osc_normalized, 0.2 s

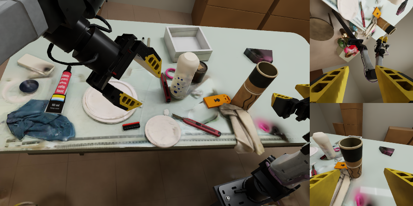R 209 -470 159, 95 11 -28, 13 -99 5, 93. L 189 -4 299, -27 -72 -64, 53 -66 53, 56. Camera -54 96 604, 54 -28 -80, -28 -95 14

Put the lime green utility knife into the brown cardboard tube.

[-0.013, -0.004, 0.026, -0.008, 0.005, 0.003, -0.99, 0.001, -0.001, -0.002, 0.000, 0.000, 0.000, -0.20]
